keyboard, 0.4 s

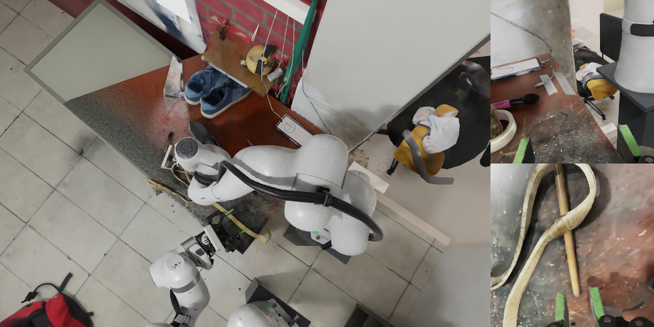R -166 1309 274, 0 100 -1, 23 1 97, 24. L -12 1232 86, 79 24 56, 58 0 -82, 77. Camera 1373, 1 97 23, 100 -1 0

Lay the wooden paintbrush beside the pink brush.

R> a2 f9 s2 q1 x1 L> r4 s10 x1
